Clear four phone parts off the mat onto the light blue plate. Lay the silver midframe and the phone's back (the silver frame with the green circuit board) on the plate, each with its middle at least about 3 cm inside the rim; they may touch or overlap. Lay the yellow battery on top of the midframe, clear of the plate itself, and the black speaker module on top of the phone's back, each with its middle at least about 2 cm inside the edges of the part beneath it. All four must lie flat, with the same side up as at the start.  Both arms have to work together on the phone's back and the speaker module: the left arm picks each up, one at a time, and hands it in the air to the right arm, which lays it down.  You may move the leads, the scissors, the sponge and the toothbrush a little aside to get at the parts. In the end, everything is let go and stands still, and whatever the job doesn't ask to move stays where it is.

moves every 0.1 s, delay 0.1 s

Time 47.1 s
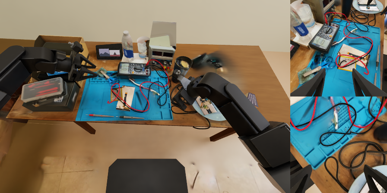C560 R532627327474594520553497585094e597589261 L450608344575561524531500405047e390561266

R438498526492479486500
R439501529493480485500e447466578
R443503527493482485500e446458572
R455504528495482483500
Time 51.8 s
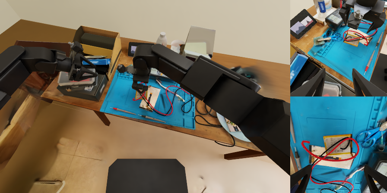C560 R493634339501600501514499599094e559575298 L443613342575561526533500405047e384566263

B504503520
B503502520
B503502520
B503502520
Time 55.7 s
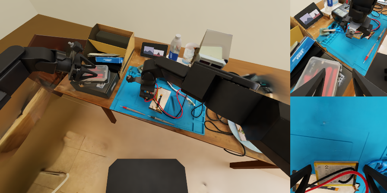C559 R502645341499600500514500599094e560567299 L445606343575561525532500405047e385559264

R506508496
R506509495
R506508495499501499473
R506507496499501499473
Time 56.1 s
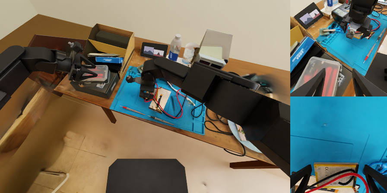C559 R502646341499600501513500599084e560567299 L445606343575561525532500405047e385559264

R505506496499501500484
R506506496499501499489
R506506496499501499489
R505506496499501500489
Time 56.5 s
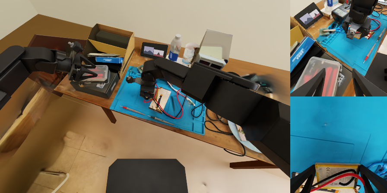C559 R502646341499600501513499599079e560567298 L445606343575561525532500405047e385559264

R504505496
R503503497
R496499498500500505490
R489495499500500509490
R482491500501501517490
R474486502503500523490
R474483503504500524490
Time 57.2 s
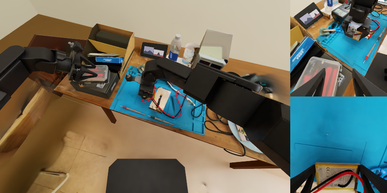C559 R495644341478598503514501599079e563568297 L445606343575561525532500405047e385559264

R475481505504500523490
R478476505503500520490
R482472506503500517490
R489462505503500511490
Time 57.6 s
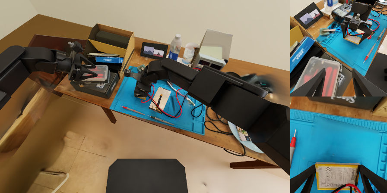C559 R486638342452588506514501599079e568570295 L445606343575561525532500405047e385559264

R496454503502501505490
R511456495502505504490
R526464487502508502490
R551481473500513501490
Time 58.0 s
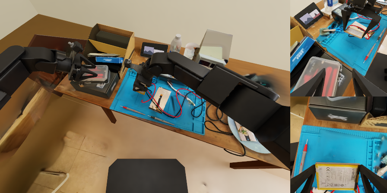C559 R491625340451587510522501598079e579572289 L445606343575561525532500405047e385559264

R563490465499517500490
R570492460500518500490e563520436
R568490461501517500490e557512435
R565488463501518500490
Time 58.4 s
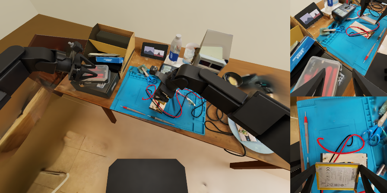C559 R520626325458589520549504587079e602578268 L445606343575561525532500405047e385559264

R569488465501518499490
R571489466501518498490
R571492466500518498490
R568493471499518497490
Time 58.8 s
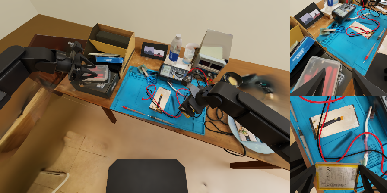C559 R550627312469591528572502570079e620574245 L445606343575561525532500405047e385559264

R568495475498518497490
R567496481498517496490
R569499484496517495490e522470468
R567501491494516495490e516474477
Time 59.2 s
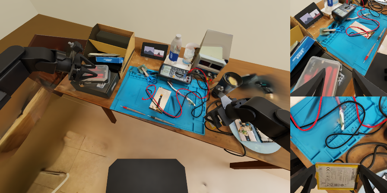C559 R580628301483595528588502547079e633561229 L445606343575561525532500405047e385559264

R568504496494517495490
R572507501492517493490
R574508502491517492490
R572509505491517492490
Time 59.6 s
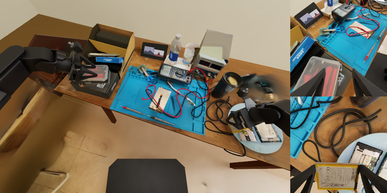C559 R602632299494598520596499529079e637555225 L445606343575561525532500405047e385559264

R572508506491517493490
R569504510493517494490
R566500514495516493490
R549498512497512495490
